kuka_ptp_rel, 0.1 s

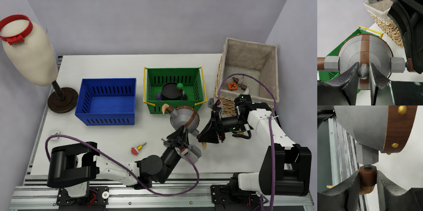R joints -3 77 49 -66 -69 -62, 188 -165 151, 2 93 -36, 85 -21 -49, 24. L joints -84 97 40 70 -46 42, 183 -91 222, 79 -60 16, -44 -73 -52, 15. Camera -162 3 941, 53 0 -85, -1 -100 0

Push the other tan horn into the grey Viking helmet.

R: PTP_REL {A1 1.01, A2 1.07, A3 2.00, A4 -0.51, A5 -0.32, A6 -0.56}
R: GRIP(0.0)
L: PTP_REL {A1 -0.07, A2 0.01, A3 0.01, A4 -0.06, A5 0.08, A6 -0.09}
L: GRIP(0.0)
